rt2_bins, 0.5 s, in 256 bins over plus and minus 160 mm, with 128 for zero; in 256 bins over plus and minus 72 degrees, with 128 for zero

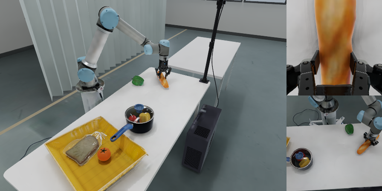R 272 567 33, 0 -1 -100, -32 -95 1, 50. Camera 1431 -243 763, -74 40 -54, 47 88 0

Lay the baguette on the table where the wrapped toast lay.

0 163 49 177 128 128 120 225
